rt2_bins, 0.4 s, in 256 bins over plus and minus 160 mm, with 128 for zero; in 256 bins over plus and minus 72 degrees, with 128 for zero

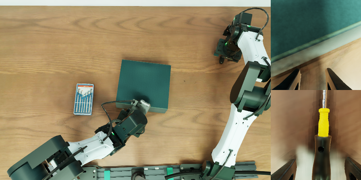R 489 -391 16, 13 -5 -99, -36 -93 0, 55. L 226 -5 36, 54 -37 -76, -56 -83 1, 30. Camera 44 40 912, 31 -4 -95, -3 -100 3

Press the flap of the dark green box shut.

0 128 128 128 128 128 128 113 128 127 128 128 128 128 178
